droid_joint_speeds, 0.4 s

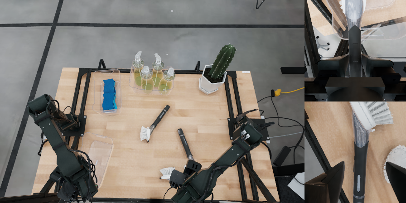R joints 42 126 107 -69 7 65, -279 -126 104, 5 11 -99, 93 -38 1, 48. L joints -55 94 73 -61 35 53, -319 360 158, -43 41 -81, -42 -88 -22, 27. Camera -291 27 1039, 40 0 -92, 2 -100 1

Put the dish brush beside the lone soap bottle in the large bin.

[-0.03, 0.05, -0.06, 0.09, -0.09, 0.01, 0.40, -0.01, 0.01, -0.20, 0.22, 0.00, -0.02, 1.00]
